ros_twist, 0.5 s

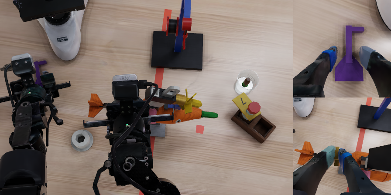R 296 51 173, 74 16 -65, 21 -98 0, 7. L 370 296 18, 69 28 -67, 37 -93 0, 33. Camera 56 -18 910, 31 4 -95, 12 -99 0

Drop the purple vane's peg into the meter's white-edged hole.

right_twist: {linear: {x: -0.001, y: 0.004, z: 0.001}, angular: {x: -0.01, y: 0.00, z: 0.01}}
right_gripper: {position: 0.000}
left_twist: {linear: {x: 0.016, y: 0.004, z: -0.015}, angular: {x: 0.00, y: 0.00, z: 0.00}}
left_gripper: {position: 0.034}
